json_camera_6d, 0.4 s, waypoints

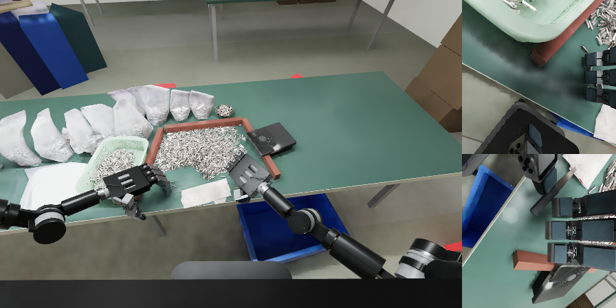R 60 126 886, 36 44 82, 3 88 -48, 10, tips -111 -72 125, -92 -89 114, -64 -102 117, -43 -122 111. L -318 199 841, -11 77 63, 19 -60 77, 105, tips -111 47 142, -151 163 132, -127 186 131, -100 204 124. Base. Camera 808, 0 -63 -77
{"right": {"position": [0.060, 0.126, 0.886], "rotation": [0.932, -0.200, -0.302, 0.033, 0.877, -0.479], "gripper": 0.010, "thumb": [-0.111, -0.072, 0.125], "index": [-0.092, -0.089, 0.114], "middle": [-0.064, -0.102, 0.117], "ring": [-0.043, -0.122, 0.111]}, "left": {"position": [-0.318, 0.199, 0.841], "rotation": [-0.975, -0.207, 0.083, 0.194, -0.602, 0.774], "gripper": 0.105, "thumb": [-0.111, 0.047, 0.142], "index": [-0.151, 0.163, 0.132], "middle": [-0.127, 0.186, 0.131], "ring": [-0.100, 0.204, 0.124]}, "base": [0.000, 0.000, 0.000]}

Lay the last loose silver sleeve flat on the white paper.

{"right": {"position": [0.060, 0.126, 0.886], "rotation": [0.932, -0.201, -0.302, 0.034, 0.877, -0.479], "gripper": 0.009, "thumb": [-0.111, -0.072, 0.125], "index": [-0.093, -0.090, 0.114], "middle": [-0.064, -0.102, 0.117], "ring": [-0.043, -0.122, 0.112]}, "left": {"position": [-0.303, 0.213, 0.831], "rotation": [-0.975, -0.207, 0.084, 0.194, -0.601, 0.776], "gripper": 0.105, "thumb": [-0.111, 0.047, 0.142], "index": [-0.151, 0.164, 0.132], "middle": [-0.127, 0.185, 0.131], "ring": [-0.101, 0.205, 0.124]}, "base": [0.000, 0.000, 0.000]}
